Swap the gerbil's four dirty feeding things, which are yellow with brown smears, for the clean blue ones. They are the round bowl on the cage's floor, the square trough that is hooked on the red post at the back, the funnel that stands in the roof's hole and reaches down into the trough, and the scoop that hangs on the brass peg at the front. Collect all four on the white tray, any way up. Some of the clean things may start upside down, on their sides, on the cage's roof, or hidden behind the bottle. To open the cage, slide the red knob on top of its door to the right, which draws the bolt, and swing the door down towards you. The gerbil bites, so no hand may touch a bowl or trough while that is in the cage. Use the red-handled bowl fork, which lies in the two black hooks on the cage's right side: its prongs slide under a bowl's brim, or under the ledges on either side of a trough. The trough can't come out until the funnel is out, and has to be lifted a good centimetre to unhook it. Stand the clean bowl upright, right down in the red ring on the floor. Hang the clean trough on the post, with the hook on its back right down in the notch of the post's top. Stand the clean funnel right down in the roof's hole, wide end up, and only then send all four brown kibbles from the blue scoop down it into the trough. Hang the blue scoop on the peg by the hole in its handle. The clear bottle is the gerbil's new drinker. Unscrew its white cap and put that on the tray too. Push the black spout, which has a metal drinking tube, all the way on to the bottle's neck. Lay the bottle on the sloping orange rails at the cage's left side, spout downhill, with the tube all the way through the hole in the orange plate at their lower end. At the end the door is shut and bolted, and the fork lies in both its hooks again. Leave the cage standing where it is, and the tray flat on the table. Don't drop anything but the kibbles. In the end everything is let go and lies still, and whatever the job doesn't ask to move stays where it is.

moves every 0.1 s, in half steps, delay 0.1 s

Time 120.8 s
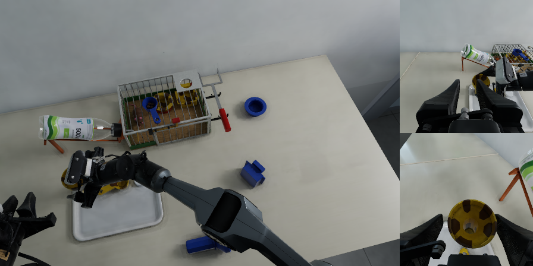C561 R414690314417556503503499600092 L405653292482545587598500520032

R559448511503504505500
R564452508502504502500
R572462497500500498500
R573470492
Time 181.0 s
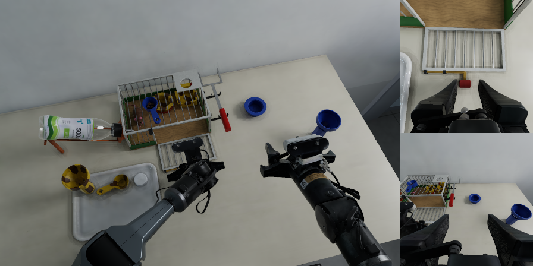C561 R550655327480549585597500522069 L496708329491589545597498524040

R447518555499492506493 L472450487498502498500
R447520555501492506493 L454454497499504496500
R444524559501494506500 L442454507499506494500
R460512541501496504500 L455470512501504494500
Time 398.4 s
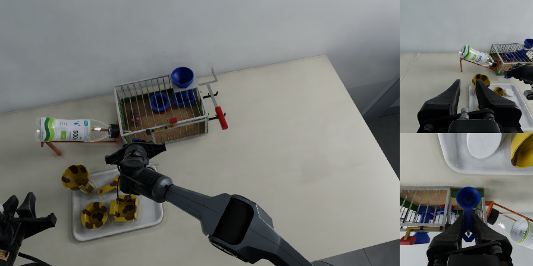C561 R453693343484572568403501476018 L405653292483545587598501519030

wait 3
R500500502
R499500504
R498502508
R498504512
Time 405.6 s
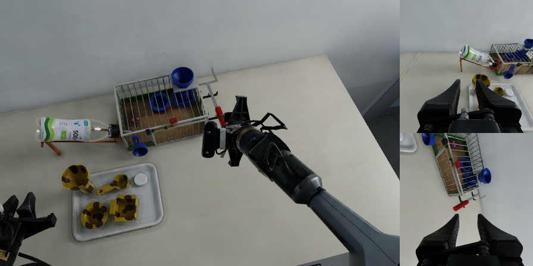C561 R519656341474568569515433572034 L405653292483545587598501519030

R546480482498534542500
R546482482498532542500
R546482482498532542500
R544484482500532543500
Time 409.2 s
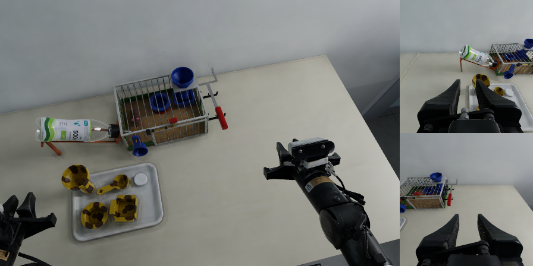C561 R553652324481546587598499521034 L405653292483545587598501519030

hold
hold
hold
hold
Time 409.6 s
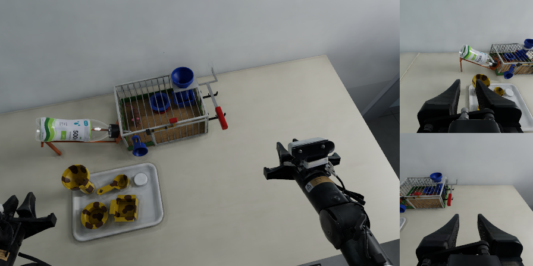C561 R553652324481546587598499521034 L405653292483545587598501519030

hold
hold
hold
hold
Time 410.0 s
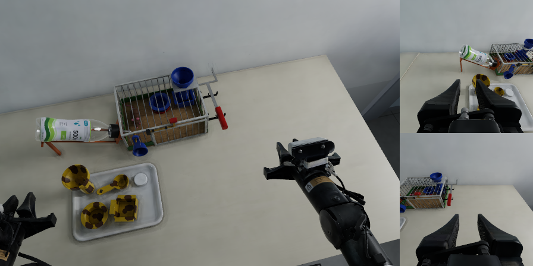C561 R553652324481546587598499521034 L405653292483545587598501519030

done
